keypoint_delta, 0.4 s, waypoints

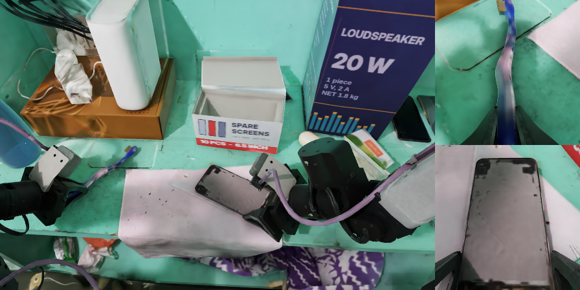R 79 516 282, -65 66 36, 49 0 87, 77. L -285 512 308, 44 69 57, 80 0 -61, 15. Camera 532, 0 77 64, 100 0 0

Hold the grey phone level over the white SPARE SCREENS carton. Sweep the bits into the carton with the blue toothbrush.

R498500500520498538481498467 L501504498486504505509505487
